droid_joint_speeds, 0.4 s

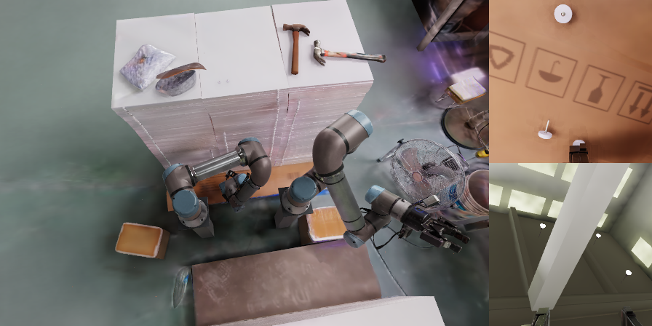R joints -60 -93 132 -247 -86 337, -333 -644 1205, -72 -50 47, 35 -86 -38, 62. L joints 19 8 108 -205 -67 -91, 336 25 157, 36 14 -92, -34 94 1, 1. Camera -340 44 2097, 38 -5 -92, -12 -99 0

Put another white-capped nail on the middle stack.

[0.00, 0.00, 0.00, 0.00, 0.00, 0.00, 0.29, -0.14, -0.30, 0.35, 0.04, 0.08, -0.19, 1.00]
